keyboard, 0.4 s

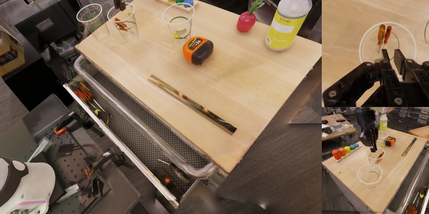R -196 323 556, -20 96 -20, -86 -8 51, 15. Camera 451, -18 86 47, 98 20 0

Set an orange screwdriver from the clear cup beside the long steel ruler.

-
